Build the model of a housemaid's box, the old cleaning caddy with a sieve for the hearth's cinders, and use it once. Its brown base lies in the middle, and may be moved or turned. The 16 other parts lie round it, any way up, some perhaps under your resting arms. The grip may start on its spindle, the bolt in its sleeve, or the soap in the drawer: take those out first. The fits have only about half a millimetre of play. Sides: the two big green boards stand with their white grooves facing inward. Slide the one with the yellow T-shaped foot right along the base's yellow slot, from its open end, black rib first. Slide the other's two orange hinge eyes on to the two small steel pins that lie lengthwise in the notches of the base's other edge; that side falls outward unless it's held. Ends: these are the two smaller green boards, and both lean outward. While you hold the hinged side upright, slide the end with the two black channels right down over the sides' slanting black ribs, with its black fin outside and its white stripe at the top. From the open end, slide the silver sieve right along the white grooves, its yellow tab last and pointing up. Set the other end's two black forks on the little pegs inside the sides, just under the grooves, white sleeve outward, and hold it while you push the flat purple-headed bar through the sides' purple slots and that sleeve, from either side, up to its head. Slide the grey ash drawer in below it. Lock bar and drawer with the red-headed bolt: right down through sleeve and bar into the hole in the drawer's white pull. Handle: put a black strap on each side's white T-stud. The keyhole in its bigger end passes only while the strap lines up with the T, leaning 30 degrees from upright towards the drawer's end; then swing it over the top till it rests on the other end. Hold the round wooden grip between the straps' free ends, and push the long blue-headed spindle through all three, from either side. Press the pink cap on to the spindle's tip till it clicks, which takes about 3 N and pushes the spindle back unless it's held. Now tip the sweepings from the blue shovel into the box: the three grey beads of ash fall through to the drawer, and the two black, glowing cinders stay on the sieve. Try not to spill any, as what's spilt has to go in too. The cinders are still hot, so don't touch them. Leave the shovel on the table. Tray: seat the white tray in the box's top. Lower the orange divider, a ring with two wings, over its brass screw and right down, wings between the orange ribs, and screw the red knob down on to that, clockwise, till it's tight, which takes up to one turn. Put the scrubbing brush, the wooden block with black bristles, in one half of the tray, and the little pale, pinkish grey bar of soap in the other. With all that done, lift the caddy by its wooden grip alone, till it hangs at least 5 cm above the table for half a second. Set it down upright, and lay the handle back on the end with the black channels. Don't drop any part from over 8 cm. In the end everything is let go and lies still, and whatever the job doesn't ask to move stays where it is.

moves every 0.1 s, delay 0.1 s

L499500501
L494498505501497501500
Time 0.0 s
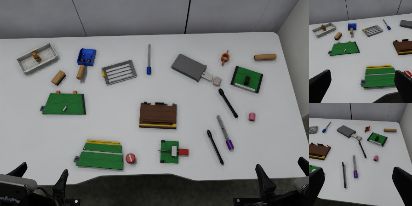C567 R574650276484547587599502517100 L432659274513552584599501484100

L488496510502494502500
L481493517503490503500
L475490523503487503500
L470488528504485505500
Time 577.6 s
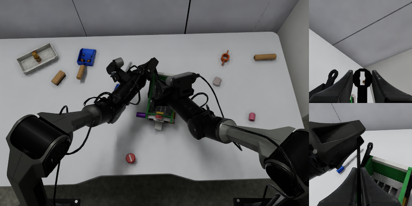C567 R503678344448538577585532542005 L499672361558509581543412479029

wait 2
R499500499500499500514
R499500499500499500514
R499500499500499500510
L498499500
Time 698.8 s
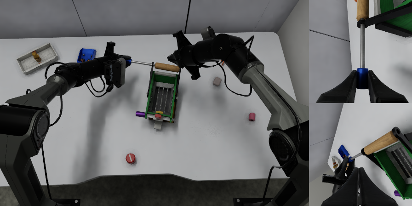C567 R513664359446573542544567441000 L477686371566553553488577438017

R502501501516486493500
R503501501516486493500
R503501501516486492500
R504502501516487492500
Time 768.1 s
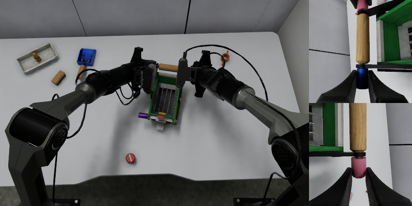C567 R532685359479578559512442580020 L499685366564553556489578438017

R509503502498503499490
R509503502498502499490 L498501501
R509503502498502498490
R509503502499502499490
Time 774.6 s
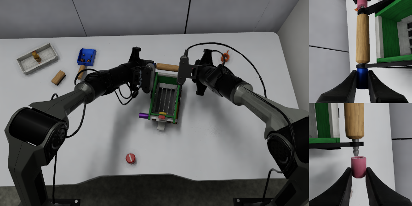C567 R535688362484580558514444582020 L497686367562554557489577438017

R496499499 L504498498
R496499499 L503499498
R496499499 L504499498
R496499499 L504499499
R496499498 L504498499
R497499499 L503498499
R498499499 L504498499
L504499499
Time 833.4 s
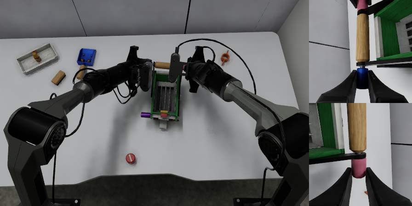C567 R529687363487581557511445582019 L496686368561554558491577437016

R493500502 L503500498
R489500502502499503490 L503500498
R486500502502499503490 L503500498
R483500503503498504490 L502500498
R480500503503497504490 L502500498
R478499504503496505490 L502500498
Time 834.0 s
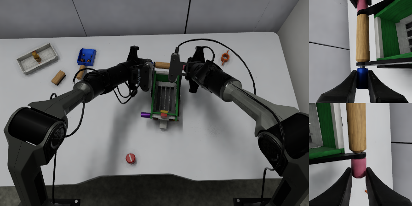C567 R529687363488581557512445582019 L496686368561554558491577437017

R475499504504496505490 L502500498
R472499504504495506490 L502500498
R473499504504495506490 L503500498
R470499504504495507490 L503500498
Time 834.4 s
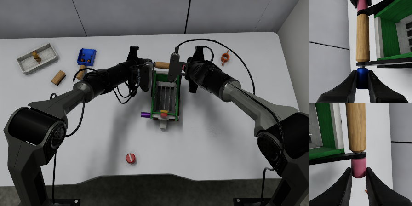C567 R529687363489581557513444582019 L496686368561554558491577437016

R467499504505494507490 L503500498
R467499504505494507490 L503501498
R468499504504494507490 L503500498
R468499503504494507490 L503500498
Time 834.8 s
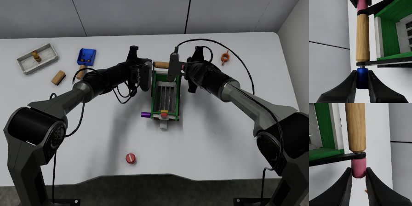C567 R529687363489581557514444582019 L495686368561554558491577437016

R469499503504493507490 L503500498
R469499503504493507490 L504500497
R469499503504493507490 L504500497
R469498503504493507490 L504500497
R469499503504493507490 L503500497
R469499503504493507490 L504500497
R469499503504493507490 L504501497
R469498503504493507490 L503500498
R469498503504493507490 L504500497
R469499503504493507490 L504501497
R469498503504494507490 L504501497
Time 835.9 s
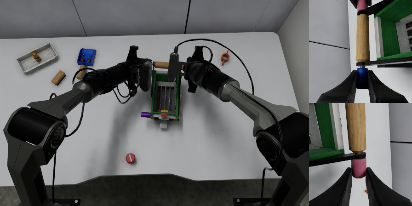C567 R529687363489581557513444582019 L495686368560554558491577437016

R500500500500500500490 L504500497
L504500497
R497500500 L503501498
R496501501 L502501498
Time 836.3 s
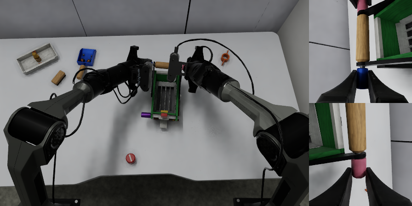C567 R529687363490582557513444582019 L496686368561554558491577437017

R496501501 L502501498
R493501501501498502490 L502501498
R490501502501497503490 L502501498
R488501502502496504490 L502501498
R486501503502495505490 L502501498
R484501503503495506490 L502501498
R481501503503494507490 L502501498
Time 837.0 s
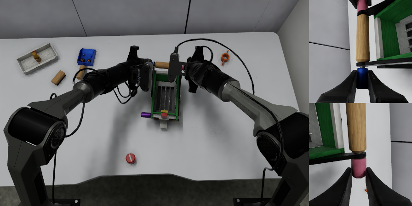C567 R529687363490582557512444582019 L496686368561554558491577437016

R479501503503494508490 L502501498
R477501503504494508490 L502501498
R475500504504493508490 L502501498
R473500504504493509490 L503501498
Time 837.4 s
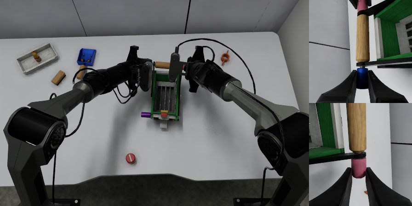C567 R529687363487581557512444582019 L496686368561554558491577437016

R471500504505492509490 L503501498
R469500504505492510490 L503501498
R469500503505493509490 L503501498
R470500503505494508490 L503501497
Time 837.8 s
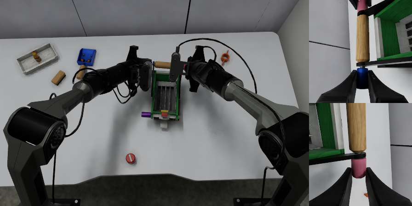C567 R529687364484581557511444582020 L495686368561554558491577437016

R471500502505494508490 L504501497
R471500502504494508490 L504501497
R471500502504494507490 L504501497
R471499502504494507490 L504501497
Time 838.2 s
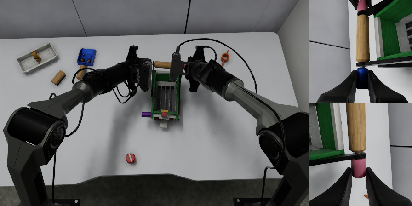C567 R529687364483580557512444582020 L495686368560554558492577437016

R471499502504494507490 L504501497
R471499502504494507490 L504501497
R471499502504494507490 L504501497
R471499502504495506490 L504501497
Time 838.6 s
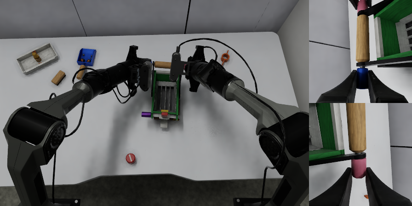C567 R529687364483580557512444582019 L495686368560554558492577437016

R471499502504495506490 L504501497
R471499502504494506490 L504501497
R471499502504494507490 L504501497
R500500500500500500490 L504501497
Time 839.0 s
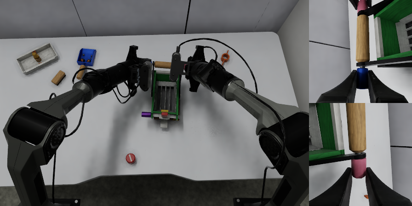C567 R529687364483580557512444582020 L495686368560554558492577437016

L504501497
R497500500 L504501497
R496501501 L503501498
R495501502 L502501498
